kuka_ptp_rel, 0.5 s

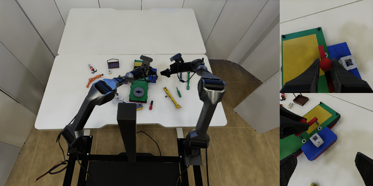R joints -5 121 -81 62 49 -87, 477 -192 119, 37 65 -66, 72 -65 -23, 99. L joints -45 137 -109 42 31 -56, 495 -61 90, 68 -20 -71, -30 -95 -2, 19. Camera -198 -17 968, 50 0 -87, 3 -100 2

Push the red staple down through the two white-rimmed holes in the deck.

R: PTP_REL {A1 -0.44, A2 4.75, A3 -1.97, A4 4.45, A5 -0.99, A6 -13.15}
R: GRIP(99.6)
L: PTP_REL {A1 -0.02, A2 -0.10, A3 0.04, A4 -0.08, A5 0.02, A6 0.09}
L: GRIP(5.6)
